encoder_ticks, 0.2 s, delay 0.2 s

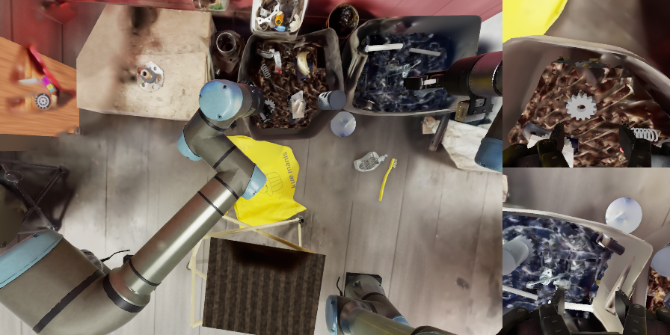R joints 84 -61 67 -110 -85 -20, 770 -393 278, 24 6 -97, -26 97 0, 58. L joints 49 -48 67 -130 -95 13, 713 5 162, 22 -30 -93, 80 59 0, 62. Camera 563 20 862, -10 1 -100, 7 -100 -2
3006,1353,2806,795,1079,1824,58,2611,1499,2805,568,964,2194,62

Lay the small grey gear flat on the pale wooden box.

3006,1353,2806,795,1079,1824,58,2600,1511,2797,564,961,2200,62
